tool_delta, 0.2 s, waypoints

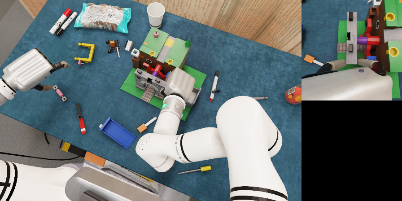R 51 647 258, -45 86 23, 46 0 89, 21, tips -4 75 124, -2 120 131, -9 86 77, -27 86 72, -46 90 69. L -293 581 262, 28 93 25, 69 -37 62, 82, tips -3 48 136, -2 147 144, 10 86 85, 28 87 81, 46 93 78. Camera 767, 0 95 30, 100 0 0

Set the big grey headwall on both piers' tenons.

R499499502501500500513t500498501i500502501m500500500 L500500500500500500507t500501500
